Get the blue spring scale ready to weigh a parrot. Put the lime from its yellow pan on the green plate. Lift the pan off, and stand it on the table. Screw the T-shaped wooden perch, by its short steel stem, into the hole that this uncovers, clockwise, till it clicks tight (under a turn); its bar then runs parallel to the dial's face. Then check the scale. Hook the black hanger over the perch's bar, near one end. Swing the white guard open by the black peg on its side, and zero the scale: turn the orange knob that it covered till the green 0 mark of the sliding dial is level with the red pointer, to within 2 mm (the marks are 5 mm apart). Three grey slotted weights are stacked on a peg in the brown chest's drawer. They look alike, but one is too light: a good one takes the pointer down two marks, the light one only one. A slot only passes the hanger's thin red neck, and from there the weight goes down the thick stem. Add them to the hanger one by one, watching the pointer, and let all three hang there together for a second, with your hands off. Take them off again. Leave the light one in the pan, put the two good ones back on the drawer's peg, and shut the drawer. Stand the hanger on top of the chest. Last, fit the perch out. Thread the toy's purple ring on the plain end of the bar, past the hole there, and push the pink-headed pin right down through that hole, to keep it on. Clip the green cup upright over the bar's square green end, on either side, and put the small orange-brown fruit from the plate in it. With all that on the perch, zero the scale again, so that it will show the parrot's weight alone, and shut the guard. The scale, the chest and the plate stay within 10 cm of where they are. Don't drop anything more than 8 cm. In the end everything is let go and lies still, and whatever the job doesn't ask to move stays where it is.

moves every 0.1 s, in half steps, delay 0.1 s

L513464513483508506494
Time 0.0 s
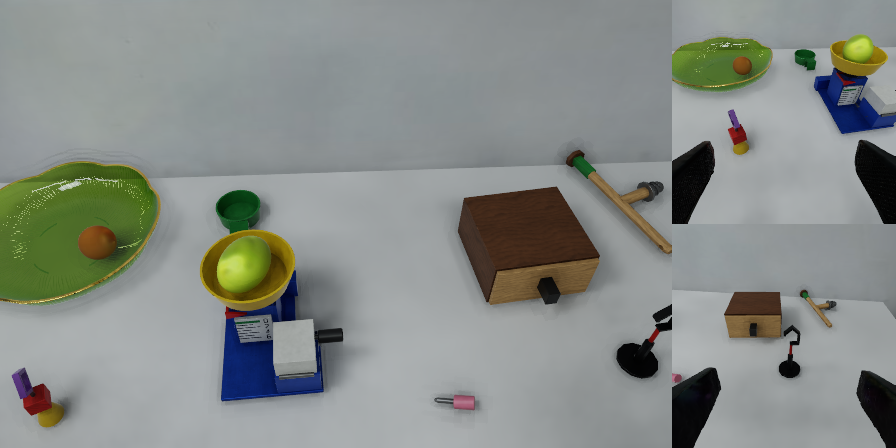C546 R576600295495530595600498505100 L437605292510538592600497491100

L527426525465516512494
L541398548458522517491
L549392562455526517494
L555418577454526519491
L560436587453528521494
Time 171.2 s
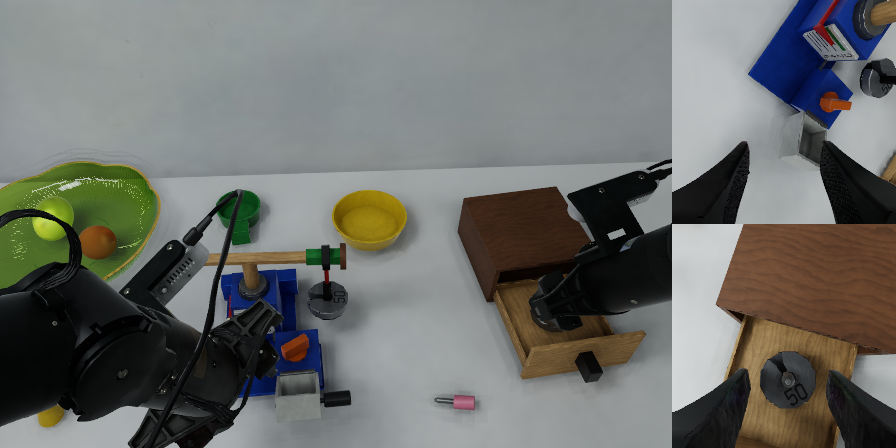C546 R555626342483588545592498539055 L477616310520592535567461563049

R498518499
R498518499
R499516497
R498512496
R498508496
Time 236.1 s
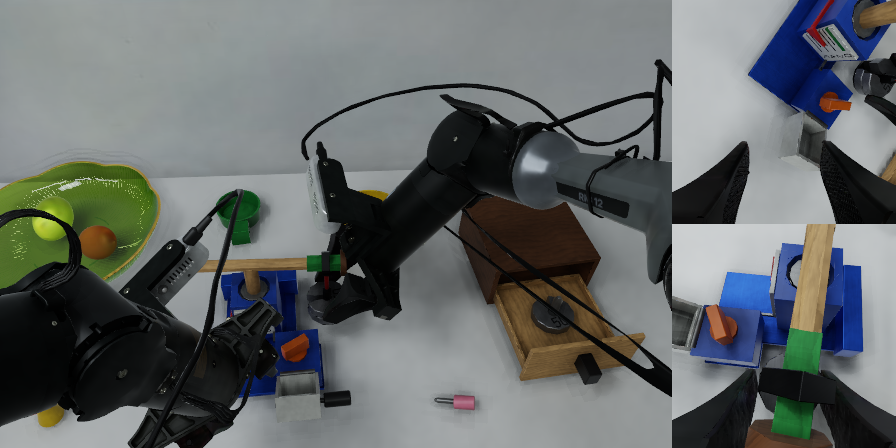C546 R492625341440579491483498599044 L477616310520592535567461563049

R501460498
R501450498
R502444497
R505442496
R505456496
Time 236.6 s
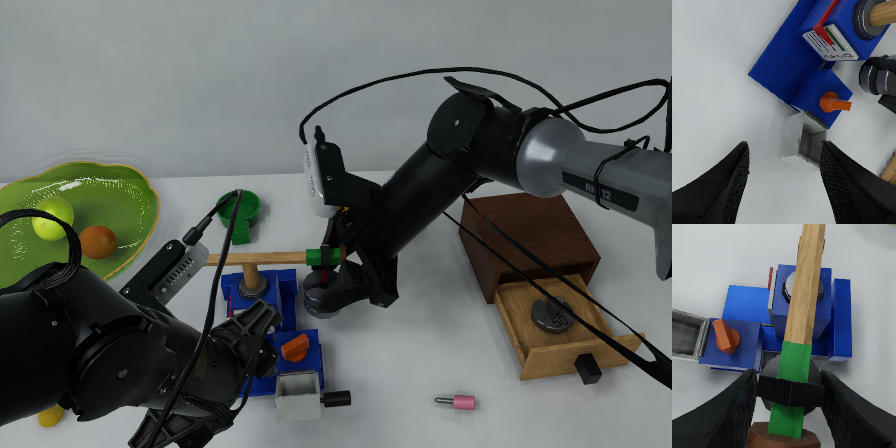C546 R491619341439579492485499599044 L477616310520592535567461563049

R507472497
R507484500
R507488500
R507488500
R507488500
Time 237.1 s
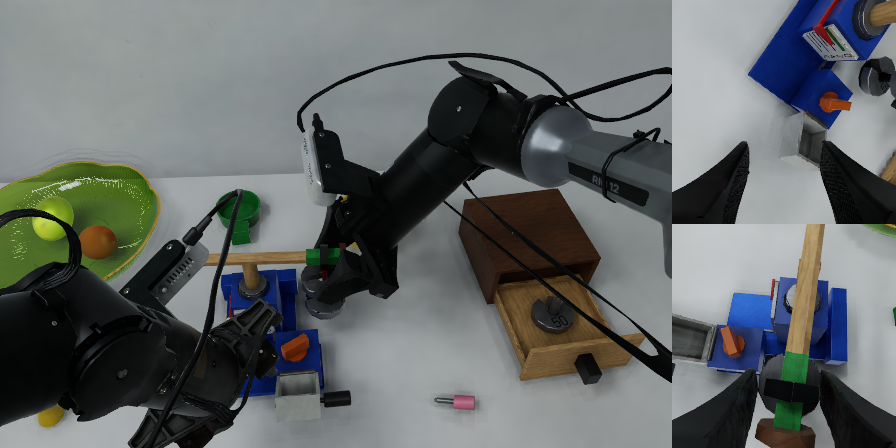C546 R491616341439579491484499599044 L477616310520592535567461563049

R507488500
R507488500
R506488501
R504490500
R503494502
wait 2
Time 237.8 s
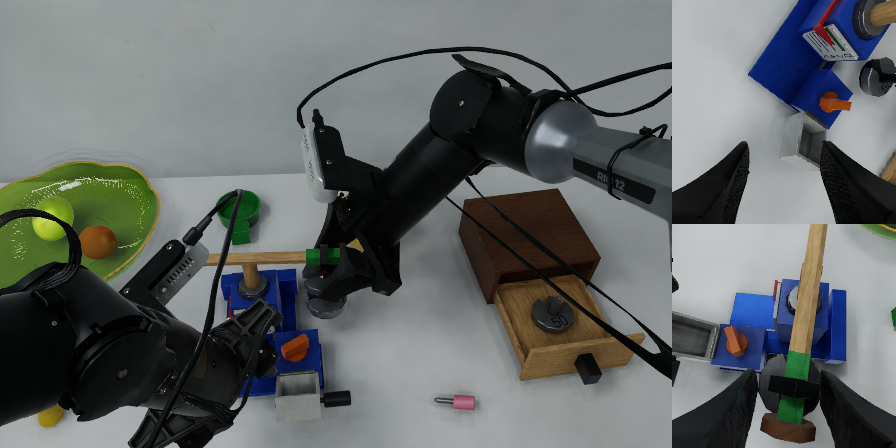C546 R492615341440579491484498599044 L477616310520592535567461563049

hold
R503498502
R503498502
R507500504
R510500503
R514500504
R517500503
R513502501
R508504498
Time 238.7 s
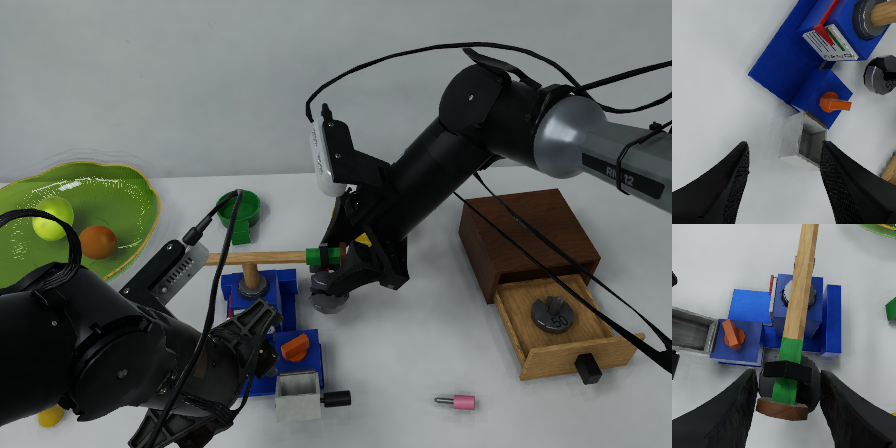C546 R493614342439579492485498599044 L477616310520592535567461563049

R505506496
R503506495
R503506495
R503506495
R504506498
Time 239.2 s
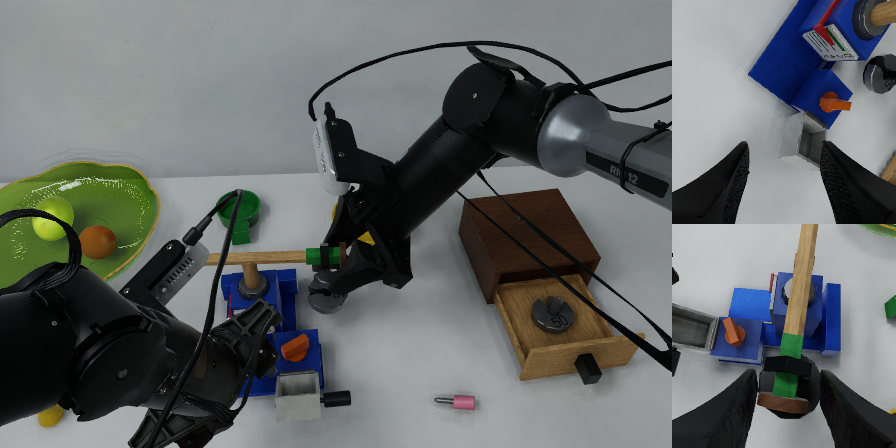C546 R494614342439579492484498599044 L477616310520592535567461563049

R503504499
hold
hold
hold
R512502500
R524502503
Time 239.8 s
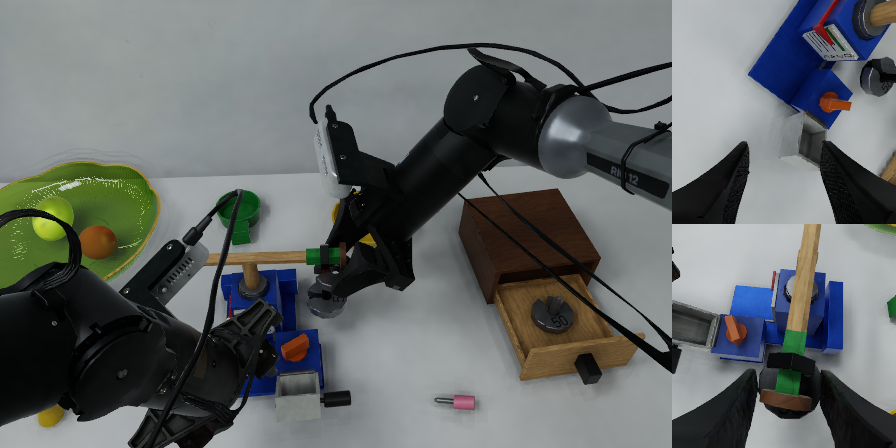C546 R495615342440579492484498599044 L477616310520592535567461563049

R541502506
R551500507500504500500
R565496497499524497500
R573492487499544497500
R577488483499560497500
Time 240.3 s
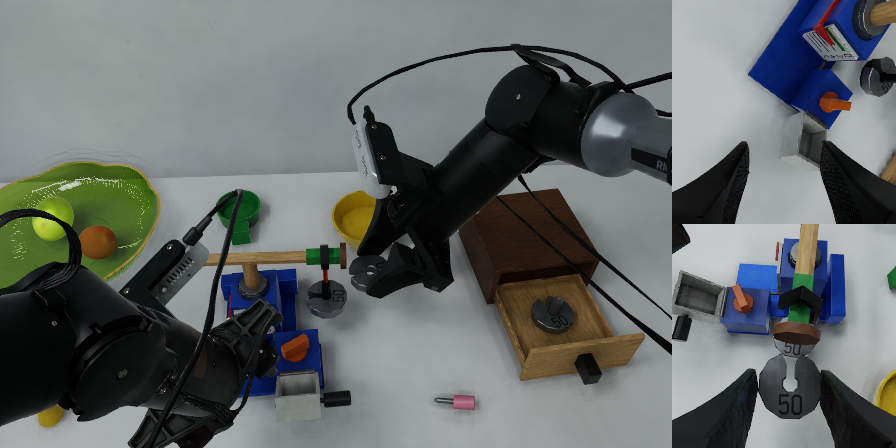C546 R505615341441580494489499599044 L477616310520592535567461563049

R576488489500568500500
R581488490499572502500
R585490490500574504500
R591494491500574504500
R596498492498574503500
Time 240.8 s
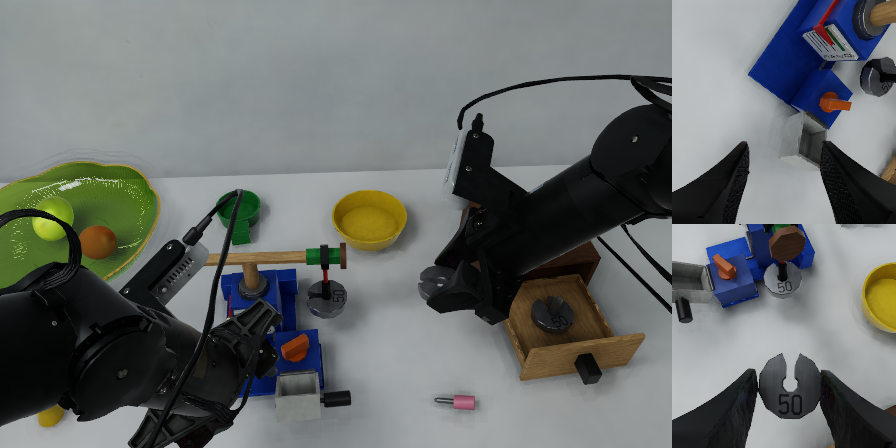C546 R522613336446582520533499594044 L477616310520592535567461563049

R602502493499574502500
R609506493498574499500
R616510492500574500500
R619512492501572498500
R599524494501558498500
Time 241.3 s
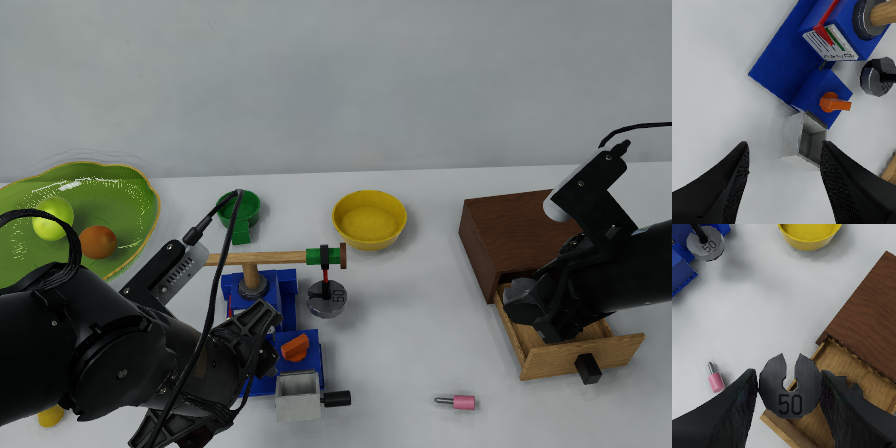C546 R544613333461582542574501567044 L477616310520592535567461563049

R575534498503546499500
R545528503504526498500
R522512506504514500500
R507500509504506500500
R504498509
